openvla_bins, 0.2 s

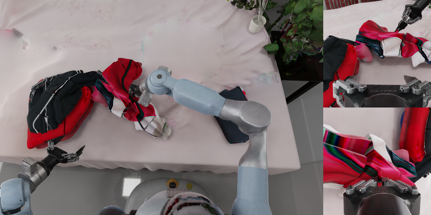R -160 -66 1053, -52 10 85, -77 -47 -42, 10. L -378 143 919, 35 -46 82, 90 40 -15, 104. Camera 1127, 0 -35 -94

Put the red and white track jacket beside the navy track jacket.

128 128 128 128 128 128 0 128 128 128 128 128 128 255
